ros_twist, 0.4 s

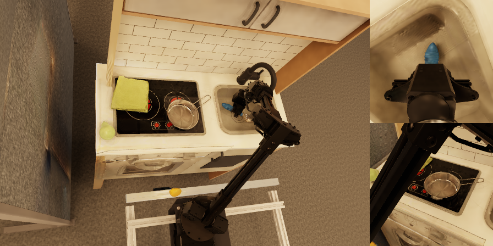R 347 -222 -32, 2 -1 -100, 89 -46 2, 21. Camera -7 251 700, 35 -34 -87, -10 -94 32

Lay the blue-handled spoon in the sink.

twist: {linear: {x: 0.002, y: 0.002, z: -0.003}, angular: {x: 0.00, y: -0.02, z: -0.01}}
gripper: {position: 0.035}
